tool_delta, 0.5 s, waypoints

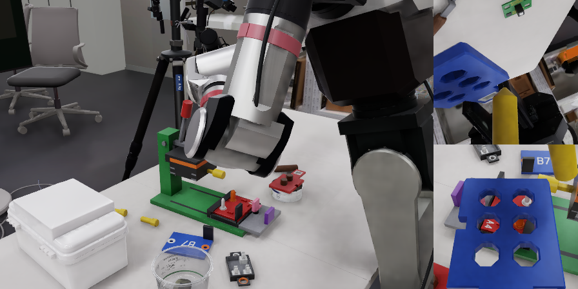R 108 394 1113, -22 58 -79, -96 0 27, 30. L 59 326 1019, 23 59 77, -78 -36 51, 17. Camera 590, 0 39 92, 100 0 0

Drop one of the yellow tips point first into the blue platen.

R500500500500500500488 L461484541522502463486
